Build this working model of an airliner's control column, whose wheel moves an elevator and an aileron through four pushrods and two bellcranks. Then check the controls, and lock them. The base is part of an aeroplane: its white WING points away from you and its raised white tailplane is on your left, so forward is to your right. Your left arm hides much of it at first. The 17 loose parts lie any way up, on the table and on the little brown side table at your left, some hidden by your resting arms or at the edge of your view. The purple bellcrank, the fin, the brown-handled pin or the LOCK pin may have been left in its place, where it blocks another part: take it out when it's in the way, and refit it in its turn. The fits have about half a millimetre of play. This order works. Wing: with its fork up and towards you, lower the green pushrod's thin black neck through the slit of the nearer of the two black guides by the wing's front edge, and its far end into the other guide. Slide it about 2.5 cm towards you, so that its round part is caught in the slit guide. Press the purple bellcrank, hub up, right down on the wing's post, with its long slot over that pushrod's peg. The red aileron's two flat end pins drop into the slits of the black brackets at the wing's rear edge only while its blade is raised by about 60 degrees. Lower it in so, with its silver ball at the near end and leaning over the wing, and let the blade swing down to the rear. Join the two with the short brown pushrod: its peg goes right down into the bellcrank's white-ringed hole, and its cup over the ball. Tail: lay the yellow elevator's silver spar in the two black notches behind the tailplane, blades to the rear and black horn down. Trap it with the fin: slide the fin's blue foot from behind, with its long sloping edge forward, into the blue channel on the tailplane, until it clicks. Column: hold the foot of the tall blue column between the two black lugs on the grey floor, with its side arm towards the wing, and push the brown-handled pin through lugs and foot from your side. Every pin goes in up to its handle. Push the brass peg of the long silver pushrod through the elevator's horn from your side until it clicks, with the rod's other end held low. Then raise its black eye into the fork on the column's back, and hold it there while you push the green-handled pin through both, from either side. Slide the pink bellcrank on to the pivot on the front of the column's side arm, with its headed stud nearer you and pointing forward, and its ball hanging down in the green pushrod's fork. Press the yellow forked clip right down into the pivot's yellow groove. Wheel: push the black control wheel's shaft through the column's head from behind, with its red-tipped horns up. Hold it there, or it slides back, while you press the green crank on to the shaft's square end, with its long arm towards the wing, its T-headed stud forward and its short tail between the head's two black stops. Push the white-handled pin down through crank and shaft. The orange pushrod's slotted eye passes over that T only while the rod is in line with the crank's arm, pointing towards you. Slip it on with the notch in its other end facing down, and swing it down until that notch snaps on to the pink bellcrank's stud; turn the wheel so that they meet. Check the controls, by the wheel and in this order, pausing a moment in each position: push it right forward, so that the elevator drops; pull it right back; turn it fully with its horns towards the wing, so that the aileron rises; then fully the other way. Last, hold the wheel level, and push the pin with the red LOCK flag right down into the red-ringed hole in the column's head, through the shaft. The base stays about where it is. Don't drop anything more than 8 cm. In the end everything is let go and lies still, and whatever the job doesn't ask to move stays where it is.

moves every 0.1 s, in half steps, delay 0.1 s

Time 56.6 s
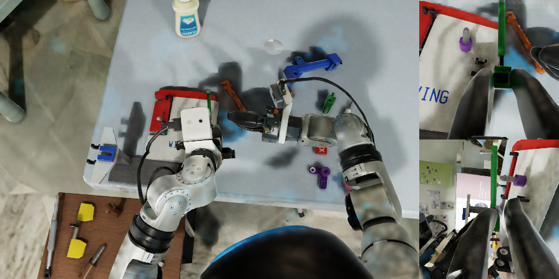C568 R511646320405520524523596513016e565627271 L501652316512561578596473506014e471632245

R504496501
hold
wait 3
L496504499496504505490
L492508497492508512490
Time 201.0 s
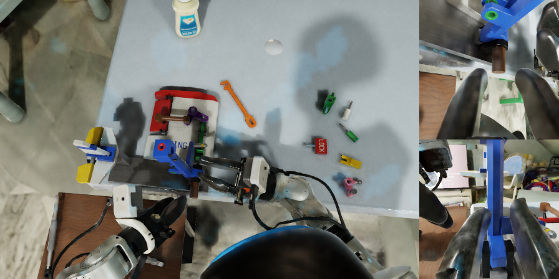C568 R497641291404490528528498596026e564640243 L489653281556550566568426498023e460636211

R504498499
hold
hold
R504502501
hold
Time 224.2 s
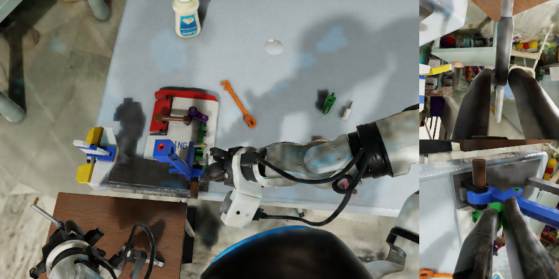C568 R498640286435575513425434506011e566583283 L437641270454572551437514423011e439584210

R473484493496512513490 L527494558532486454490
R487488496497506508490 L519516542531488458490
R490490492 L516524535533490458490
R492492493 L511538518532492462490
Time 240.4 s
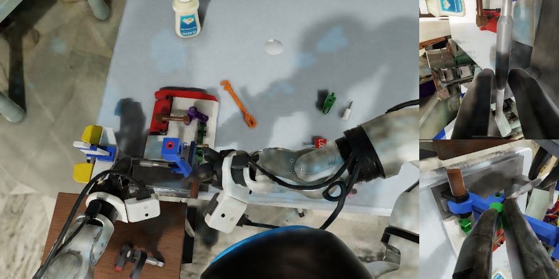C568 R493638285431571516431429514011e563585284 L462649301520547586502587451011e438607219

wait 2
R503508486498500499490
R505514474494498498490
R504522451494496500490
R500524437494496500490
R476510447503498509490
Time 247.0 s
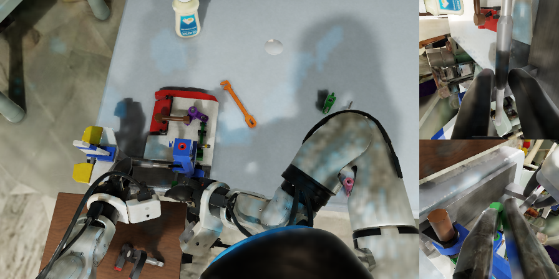C568 R483646280426559532439421505011e545598288 L462649300518548586500587451011e438607219

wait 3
R498500499
R496502499
R496502501
R497502503
R499502504
R501500504
R500500506
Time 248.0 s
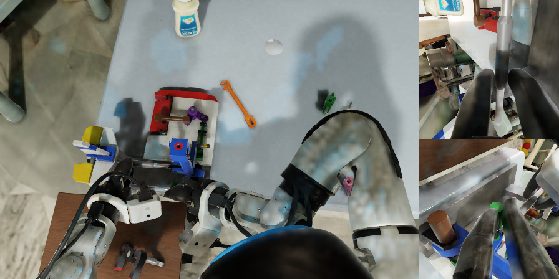C568 R483647280426560532439421505011e545598288 L462649300518548586500587451011e438607219

R501500509
R501500511
R500500513
R502502513
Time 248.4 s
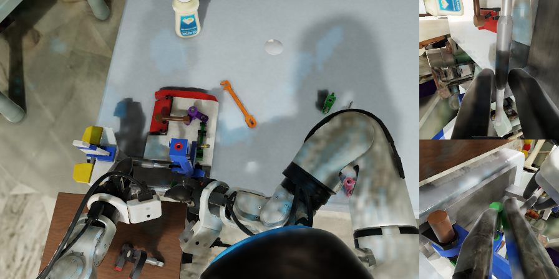C568 R483647280426560530439421505011e546598288 L462649300518548586500587451011e438607219

R503500516
R502500520
R503500522
R502500524504504499490
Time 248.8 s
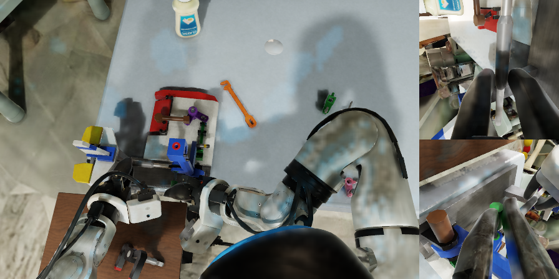C568 R483647281426560529439421506011e547597288 L462649300518548586500587451011e438607219

R502500524
R502500524
R503500522
R502500518
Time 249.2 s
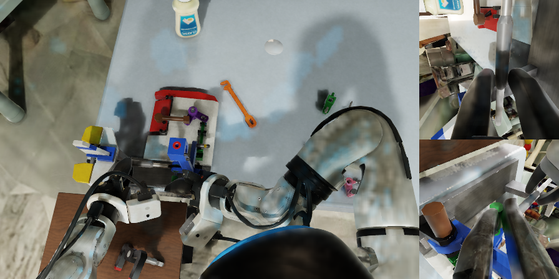C568 R483647283426560530438421506011e548596288 L462649300518548586500587451011e438607219

R502500518
R502500518
R502500518
R502500518
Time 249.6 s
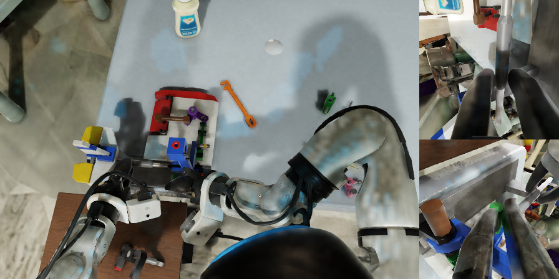C568 R483647284426560530439421506011e549596288 L462649300517548586500587451011e438607219

R503500516
R502500513
R502500513
R502500511
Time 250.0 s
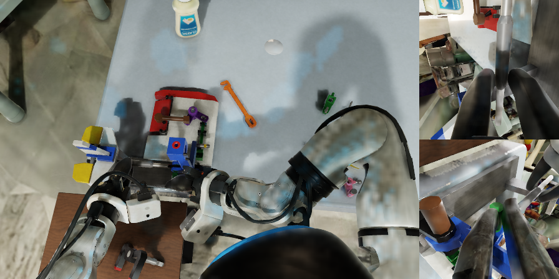C568 R483647284426560530439421505011e549596288 L462649300517548586500587451011e438607219

R502500507
R501500504
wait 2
L502500501500502500514
L502500501500502500509
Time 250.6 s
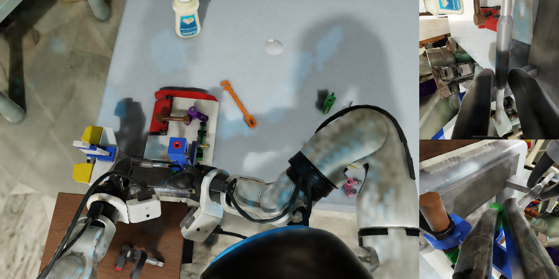C568 R483647285426560531438421505011e549596288 L462649300518548586500587451012e438607219

L499500502500500500505
L484502505499494502500
L486500504
L491500501
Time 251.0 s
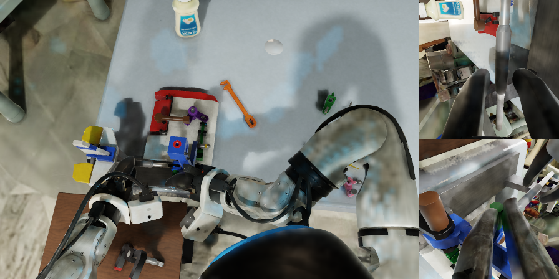C568 R483647285426560531439421505011e549596288 L463649300520548585500587451019e438607219

L496496494
L494492487
L493486477
R501500503 L494484473
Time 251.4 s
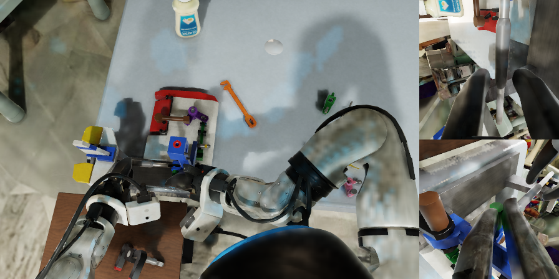C568 R483647285426560531439421505011e549596288 L462649299519548586499587451019e438605218

L498484474
L501490484
L501492485
R501498503 L499494485
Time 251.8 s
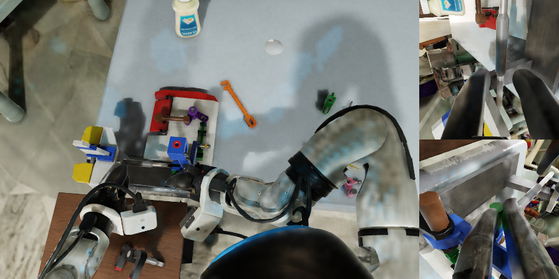C568 R483647285426560531439421505011e549596288 L461646295519548586499587451019e437601215

R503498503 L499494483
R503498503 L499494483
R503498505 L499492483
R503498505 L498494487
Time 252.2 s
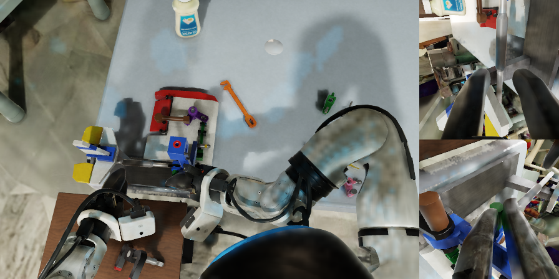C568 R483647285426560531439421505011e549596288 L461645293519548586499587451019e437599214

R503500505 L501498492
R501498504 L499502496
R503498505 L499502496
R503498505 L499504496
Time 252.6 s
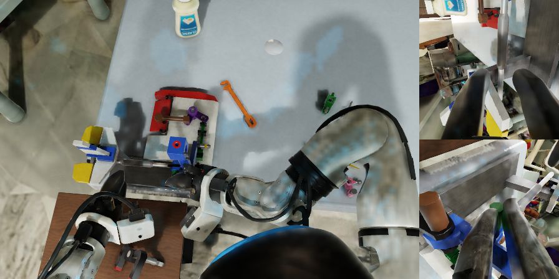C568 R483647285426560531439421505011e549596288 L461644292519547586499588452019e437597213

R503498505 L497504495
R503498505
R503498505
R503498505
